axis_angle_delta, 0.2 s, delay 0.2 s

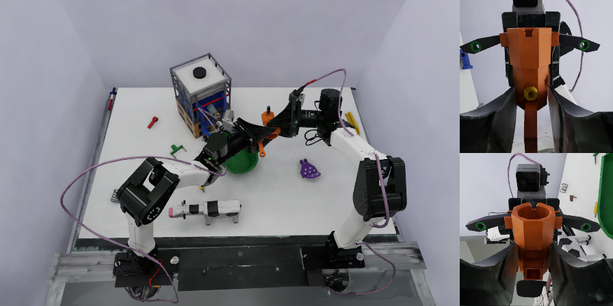R 364 -102 264, 18 98 -12, 6 -13 -99, 36. L 340 -99 262, 55 -82 15, -6 14 99, 36. Camera -169 60 981, 52 -3 -86, -3 -100 2

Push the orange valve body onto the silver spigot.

right position: 0.1 0.0 0.0; rotation: 0.03 -0.01 -1.00 0.5; gripper: 5.0
left position: -0.1 0.1 0.1; gripper: 0.0
